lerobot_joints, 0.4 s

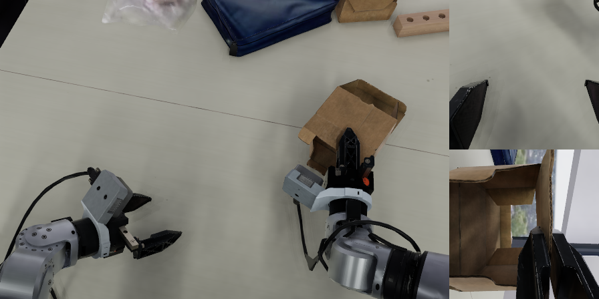R joints -77 -33 90 -2 34 65 -53, 410 -51 116, 100 8 -4, 4 2 100, 1. L joints 6 47 19 -15 -40 44 -50, 248 195 58, 57 -65 -51, -57 -75 33, 80. Camera 67 55 688, 44 10 -89, 22 -98 0
{"right_j1.pos": -76.6, "right_j2.pos": -33.0, "right_j3.pos": 89.8, "right_j4.pos": -2.1, "right_j5.pos": 33.5, "right_j6.pos": 65.1, "right_j7.pos": -52.8, "right_grip.pos": 2, "left_j1.pos": 5.6, "left_j2.pos": 47.2, "left_j3.pos": 19.0, "left_j4.pos": -14.7, "left_j5.pos": -40.2, "left_j6.pos": 43.9, "left_j7.pos": -50.2, "left_grip.pos": 100}

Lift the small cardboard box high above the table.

{"right_j1.pos": -86.2, "right_j2.pos": -56.9, "right_j3.pos": 109.2, "right_j4.pos": -23.8, "right_j5.pos": 14.4, "right_j6.pos": 35.4, "right_j7.pos": -45.5, "right_grip.pos": 0, "left_j1.pos": 5.6, "left_j2.pos": 47.2, "left_j3.pos": 19.0, "left_j4.pos": -14.7, "left_j5.pos": -40.2, "left_j6.pos": 43.9, "left_j7.pos": -50.2, "left_grip.pos": 100}
